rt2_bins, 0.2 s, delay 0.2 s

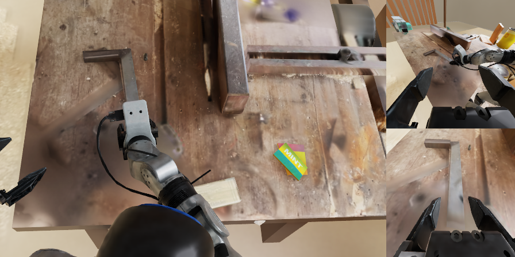R 365 169 15, 69 39 -61, 49 -87 -1, 51. L 160 279 206, 88 -39 -26, -38 -92 9, 82. Camera -19 -10 857, 44 5 -89, 29 -95 9

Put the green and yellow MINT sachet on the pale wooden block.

0 128 127 130 128 128 128 95 128 128 128 128 128 128 0
